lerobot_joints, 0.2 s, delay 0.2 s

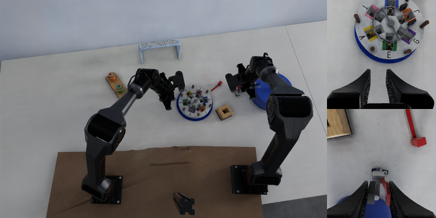R joints -6 116 -74 3 52 -108, 385 -324 64, 0 -1 -100, 99 17 -1, 28. L joints -24 119 -90 -23 53 66, 361 -9 83, 4 -39 -92, -100 -9 0, 24. Camera -11 44 991, 33 -1 -95, -7 -100 -1
{"right_j1.pos": -6.2, "right_j2.pos": 115.7, "right_j3.pos": -74.1, "right_j4.pos": 3.0, "right_j5.pos": 51.6, "right_j6.pos": -108.2, "right_grip.pos": 28, "left_j1.pos": -23.7, "left_j2.pos": 119.3, "left_j3.pos": -89.7, "left_j4.pos": -22.9, "left_j5.pos": 53.3, "left_j6.pos": 65.8, "left_grip.pos": 24}

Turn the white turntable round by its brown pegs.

{"right_j1.pos": -6.2, "right_j2.pos": 115.3, "right_j3.pos": -75.0, "right_j4.pos": 2.8, "right_j5.pos": 52.9, "right_j6.pos": -107.7, "right_grip.pos": 25, "left_j1.pos": -24.6, "left_j2.pos": 121.6, "left_j3.pos": -93.6, "left_j4.pos": -22.4, "left_j5.pos": 54.7, "left_j6.pos": 64.2, "left_grip.pos": 24}
